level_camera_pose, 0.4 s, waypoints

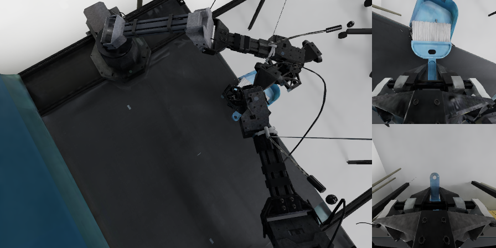R 369 842 340, 10 99 7, 53 1 -85, 22. L 191 722 186, 13 99 11, 79 -4 -61, 24. Camera 792, 0 98 18, 100 0 0
R592710335510599507553501415022 L548681297513599511579496439024

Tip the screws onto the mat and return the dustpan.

R592709332510599507550501414000 L549683299511599511579497439000
